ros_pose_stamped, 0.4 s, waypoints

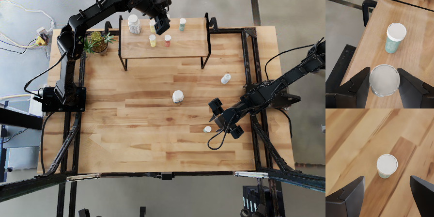R -148 -221 85, -31 48 -82, 84 54 0, 47. L 296 -11 232, 17 -61 -77, -96 -28 1, 27. Camera -261 15 983, 21 0 -98, -2 -100 0
right_pose: {position: {x: -0.1483, y: -0.2207, z: 0.0853}, orientation: {x: -0.458, y: -0.837, z: -0.145, w: 0.263}}
right_gripper: {position: 0.0470}
left_pose: {position: {x: 0.2962, y: -0.0115, z: 0.2317}, orientation: {x: 0.753, y: -0.564, z: 0.270, w: 0.205}}
left_gripper: {position: 0.0273}

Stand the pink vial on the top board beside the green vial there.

right_pose: {position: {x: -0.1483, y: -0.2206, z: 0.0854}, orientation: {x: -0.459, y: -0.836, z: -0.145, w: 0.263}}
right_gripper: {position: 0.0473}
left_pose: {position: {x: 0.3000, y: -0.0166, z: 0.2174}, orientation: {x: 0.752, y: -0.563, z: 0.274, w: 0.206}}
left_gripper: {position: 0.0102}
